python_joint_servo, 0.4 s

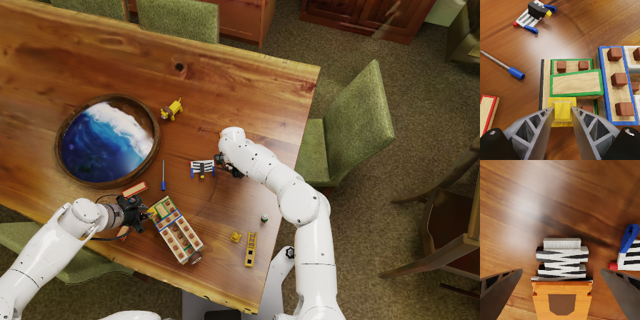R joints 3 -86 -33 -49 -21 -41 43, 599 -29 62, 25 2 -97, -8 100 0, 81. L joints -81 -15 104 -113 -64 23 -33, 383 278 134, 31 -42 -85, -81 -59 0, 18. Camera 55 -39 1285, 41 -1 -91, -4 -100 -1
right.servo_j([0.049, -1.497, -0.576, -0.854, -0.366, -0.707, 0.744])
right.gripper.move(0.081)
left.servo_j([-1.421, -0.260, 1.813, -1.968, -1.112, 0.408, -0.577])
left.gripper.move(0.018)

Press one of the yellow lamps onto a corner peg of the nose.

left.servo_j([-1.392, -0.241, 1.789, -1.961, -1.096, 0.411, -0.572])
left.gripper.move(0.004)
